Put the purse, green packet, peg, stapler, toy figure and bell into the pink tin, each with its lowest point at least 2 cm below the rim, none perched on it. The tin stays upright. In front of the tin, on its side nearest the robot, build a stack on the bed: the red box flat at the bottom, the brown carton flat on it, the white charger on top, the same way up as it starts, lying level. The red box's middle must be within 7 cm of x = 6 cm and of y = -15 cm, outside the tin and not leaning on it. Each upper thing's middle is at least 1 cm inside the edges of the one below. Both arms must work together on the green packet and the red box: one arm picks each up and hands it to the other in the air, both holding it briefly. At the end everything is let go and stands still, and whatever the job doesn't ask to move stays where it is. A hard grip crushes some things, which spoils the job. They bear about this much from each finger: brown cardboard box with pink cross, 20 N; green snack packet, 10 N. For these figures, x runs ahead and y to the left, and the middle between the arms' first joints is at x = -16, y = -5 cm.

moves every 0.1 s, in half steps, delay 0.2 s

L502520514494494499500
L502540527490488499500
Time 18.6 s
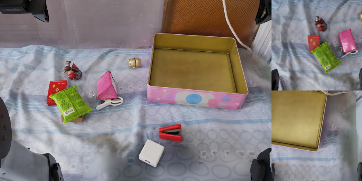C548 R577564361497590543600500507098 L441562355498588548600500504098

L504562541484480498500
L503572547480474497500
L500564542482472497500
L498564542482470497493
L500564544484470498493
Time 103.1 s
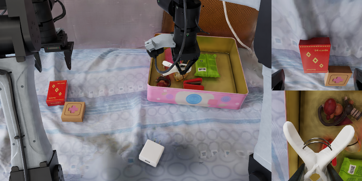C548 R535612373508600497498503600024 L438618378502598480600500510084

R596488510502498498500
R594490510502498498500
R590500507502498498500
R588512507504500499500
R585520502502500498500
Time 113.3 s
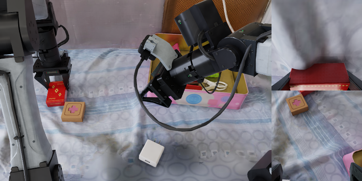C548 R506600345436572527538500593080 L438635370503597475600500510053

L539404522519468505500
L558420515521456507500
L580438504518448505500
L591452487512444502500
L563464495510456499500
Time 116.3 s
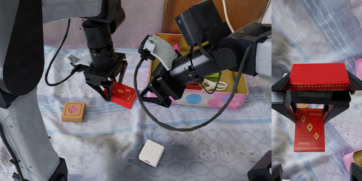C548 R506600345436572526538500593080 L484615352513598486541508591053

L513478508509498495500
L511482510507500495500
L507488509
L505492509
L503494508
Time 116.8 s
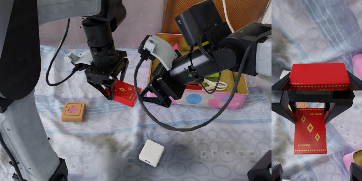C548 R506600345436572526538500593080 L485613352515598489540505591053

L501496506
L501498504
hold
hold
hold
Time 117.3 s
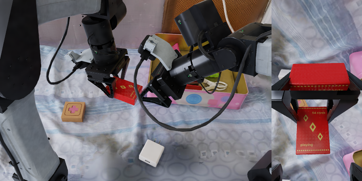C548 R506600345436572526538500593080 L486612353515598490540503592053

hold
R483516504
R469530506
R471536502496502497500
R481536505495506495500
R486528514499508496500
R487526516501508496500
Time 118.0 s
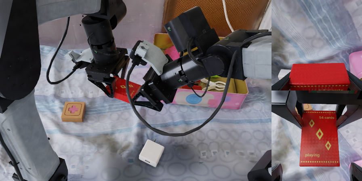C548 R500604345434571524535501594080 L486612353515598490540503592053

R492524513499506496500
R494520511501506496500
R494516513501506496500
R494516511501506496500
R496516514501508496500
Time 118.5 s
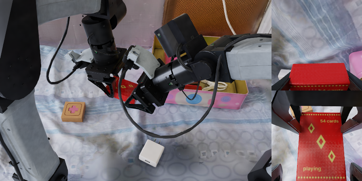C548 R497608346434572524535501594080 L486612353515598490540503591053

R494514513503508496500
R498512512501508496500
R503508508501506496500
R507504509501506496500
R507502509502506498495
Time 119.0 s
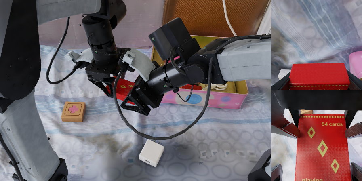C548 R495611347435572523535501594080 L486612353515598490540503591053

R505502509502506498495
R507502509502506498492
R505502509502506498492
R505500507500504498492
R503500505500502498492
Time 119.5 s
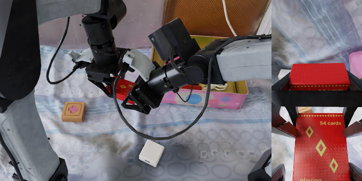C548 R495611347436572525537501593070 L486612353515598490540503591053

R502500502500502500492
R502500502500500500492
R502500500500500500492
R500500500500500500492
R498498498500498500492
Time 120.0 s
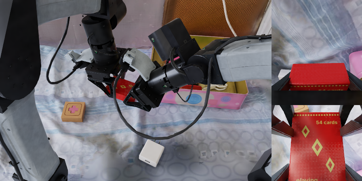C548 R496611348437573527538499592056 L486612353516598490541503591053

R498498498498498502492
R498498498498498502495
R498498498498498502495
R497498495498498502506
R497498495
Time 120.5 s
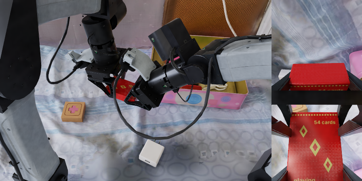C548 R496611348437573527538499592054 L486612353516598490541503591053

R497498495
R496498497
R496498497
R496498497
R496498497
R498498498
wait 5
L500500500500500500514
L500500500500500500514
L500500500500500500509
R501498508504502499500
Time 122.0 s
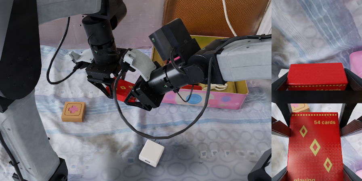C548 R495611347435573524537502593054 L486612353516598490540503592067

R501498508505502497500
R501498508505502497500
R501498508506502499500 L498500498500500500514
R501498508504502499500 L500500498500500500514
R501498506 L500500498500500500507
R501498508 L498500500
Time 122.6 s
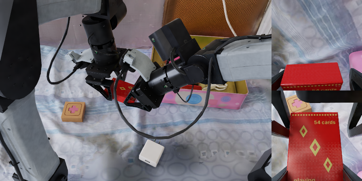C548 R495611347435573524537503593054 L486612353516598490540503592080

R501498506 L498500500
R501498506
R499496504 L494470501500504502500
R500496502 L490440503502508502500
R498496502 L491446507504508501500
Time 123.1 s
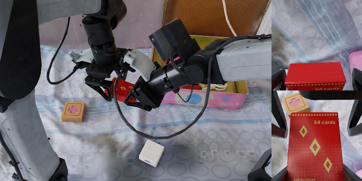C548 R496611348436573525538501593054 L486612353516598489540503592081

R525496496 L477468507506524503500
R552496489502496500500 L458484498503536507500
R578498481 L450488499505544507500
R591506471500492500500 L452492499505546507500
R590516463496488499500 L454494497505544507500
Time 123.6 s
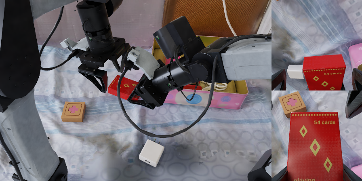C548 R501609349437572528539499592054 L482604354513598489551503586081

R587516460496486501500 L454494497507544505500
R583516458497484504500 L454494495507544505500
R579514455497482506500 L453494491505544505500
R577514455497482506500 L453498487505544507500
R575514456499480506500 L454506485503542507500
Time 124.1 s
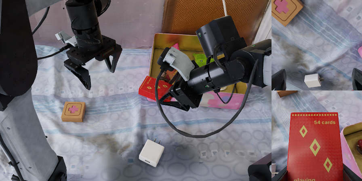C548 R522609346439574527540499592054 L475604355509599490571501571081

R571512458501478508500 L454512481503542507500
R554536461503478508500 L456520481503544507500
R539554465505476509500 L458524484503546507500
R526566463503478508500 L462522484503544507500
R511572467499482510500 L458530482503546507500
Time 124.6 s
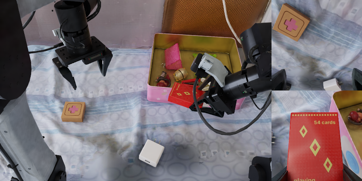C548 R538613343438575525537499593054 L468606354505599491585500552081

R496566473501486510500 L456532483503546505500
R490554472497490510500 L460528482501540504500
R489546468493494509500 L464526483501544504500
R490540472492496511500 L468526483503544505500
R490538470490496511500 L470522482503540505500
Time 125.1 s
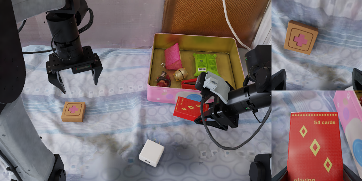C548 R541624342437574523530496595054 L461612353502600494595500530081

R490534470490498511500 L474520482501536504500
R490528472491498509500 L476516484501530504500
R490526470491498509500 L478516485502528502500
R490526470490498511500 L478516483502524502500
R490526470490498511500 L480516483500524502500
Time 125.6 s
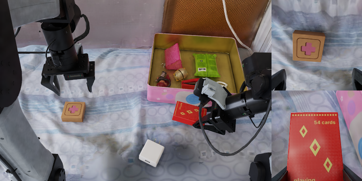C548 R541629342437574523530496595054 L458616353500600497599500510081

R490524470490498511500 L482514483500522502500
R490518470491498509500 L486510484500516502500
R492514471491500509500 L490508484500510502500
R492512471491500509500 L492504487500506502500
R492512471491500509500 L492504487
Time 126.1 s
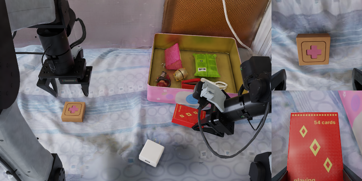C548 R541631342436574523529496596054 L456617352500600498600500500081

R492512473491500509500 L492504487
R492512473491500509500 L494504487
R493506479493500509500 L496502489
R494502487497500508500 L497502493
R497500493 L499502496
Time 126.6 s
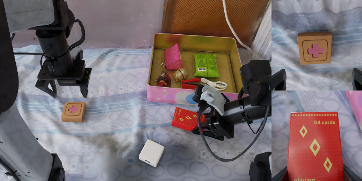C548 R540632339435573520529500596054 L455618351500600498600500499081

hold
hold
hold
hold
hold
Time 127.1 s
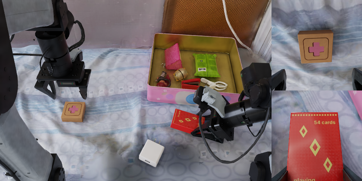C548 R540632338433572520529501596054 L455618351499600498600500498081

R500500500500500498514 L498530502498496500500
R500500500500498498514 L496558501
R500500500500500498523 L494580497496494499500
R500500500500500498515 L495590491492494501500
R500488502500500498507 L497578490490496501500
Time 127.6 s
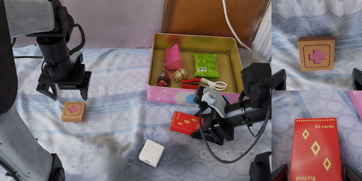C548 R540632338433572520529501596074 L454624352499600502600501499081

R502476502 L500564488490496501500
R501450504 L501538494492496499500
R502424514 L501522496492496499500
R506402527509500495500 L500514498494496499495
R510398530509500493500 L500512500494496499495
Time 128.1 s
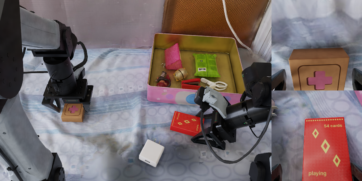C548 R539627335433572516529506595081 L454634351499600500600501499081

R512402528509500493500 L500510500496498499495
R538426532508500489500 L500510500496498499495
R565448538506500485500 L500510500496498499495
R579466542507498483500 L500508500496496499495
R585480543509492481500 L500504502498498500495
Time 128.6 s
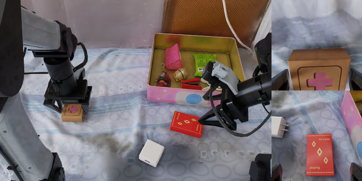C548 R544611339434574517532507595081 L454635351499600498600501500071

R589488539511490481500 L501500504500498500495
R592494538509490481500 L501498504502500500495
R594496536507488481500 L501498504502500500495
R594498536507488481500 L501498504500500500495
R588500533505488481500 L502498502500500500495
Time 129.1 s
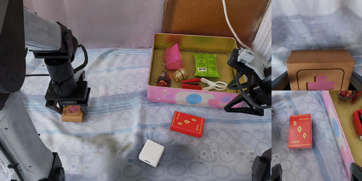C548 R560609345439578517533506594081 L454636351499600497600501501062

R566500522505490482500 L502498502500500500495
R556506518502492484500 L501496504502500500495
R551510513500494486500 L501496504502500500495
R549514513498494488500 L500496502502500500495
R543512512497496490500 L499496504502500500508
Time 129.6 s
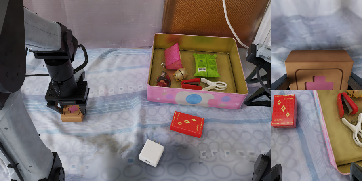C548 R573610350444581517531502595081 L454636351499600497600501501058

R539508512499496490500 L500496502
R535506511499496490500 L500496502
R532506513499496490500
R531506513499498492500
R532506513499498492500
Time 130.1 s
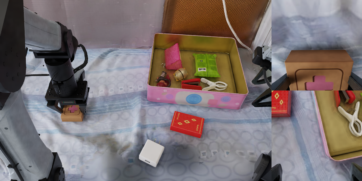C548 R577612351446583515529502596081 L454636351499600497600501501058

R531506513499498492500
R527504512499498492500
R521502509499498492500
R519500509501498492500
R517500509501498494500
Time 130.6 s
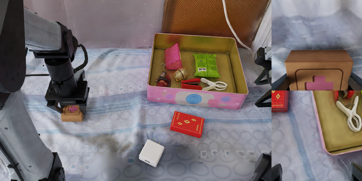C548 R580613351447583514529502596081 L454636351499600497600501501058

R517500509501500494500
R517500509501500494500
R513500506
R508500503
R504500501
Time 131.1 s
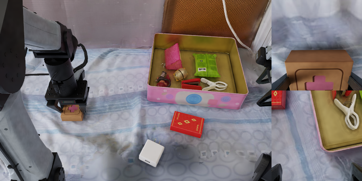C548 R581613352448584515529501596081 L454636351499600498600501501058

hold
hold
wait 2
L500470500
L500440500
L519408505502506500500
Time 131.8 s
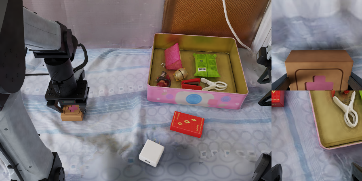C548 R582613352449585515529501596081 L454635351499600497600501501058

L537396509506508499500
L564428505506510499500
L579464499504510499500
L586492490498508500500
L560500489
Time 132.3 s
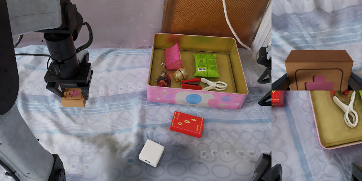C548 R582613352449585515529501596081 L464618351499600499600501492058

L560500493498498500500
L568502490496500499500
L585504488496504499500
L562508491
L562512491494498501500
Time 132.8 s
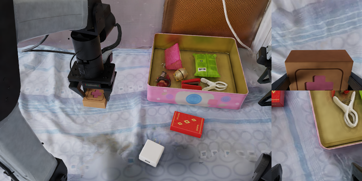C548 R582613352449585515529501596081 L477616349499600501599501487058

L570510488494500501500
L585510486494504501500
L560512489494500501500
L560512489494500501500
L568512488493500503500
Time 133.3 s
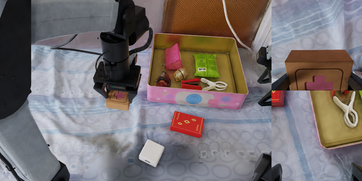C548 R582613352449585515529501596081 L492616347499600501598501482058

L585512486493504503500
L562514489493500503500
L560514489493500503500
L568512488493502503500
L585512484495506503500
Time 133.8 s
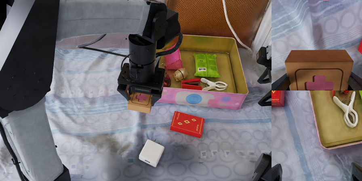C548 R582613352449585515529501596081 L505616345499600501598501478058

L561516487495502503500
L561516487493502503500
L567516488493502503500
L585518484495506503500
L561520485493504505500
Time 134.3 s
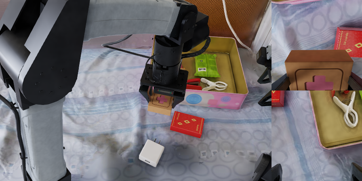C548 R582613352449585515529501596081 L520615344500600501596500473058

L555530486493504505500
L550536487495502505500
L554540488495504505500
L539536485493502505500
L519540493495500505500
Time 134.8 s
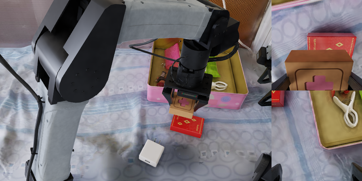C548 R582613352449585515529501596081 L533618341499600500595501468058

L507544495495498505500
L505550495495500503500
L497550492493500507500
L490554484490500511500
L490556484490500511500
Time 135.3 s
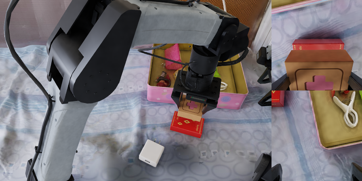C548 R582613352449585515529501596081 L536620342502600502595499468058

L490558484491500509500
L488558484492500511500
L486556484490500511500
L488550484490500511500
L488546484490500511500
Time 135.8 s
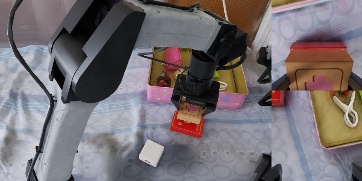C548 R582613352449585515529501596081 L536623342501600502595499468058

L488542484493500509500
L488540484493500509500
L488538484493500509500
L490536484493500509500
L492532487493500507500
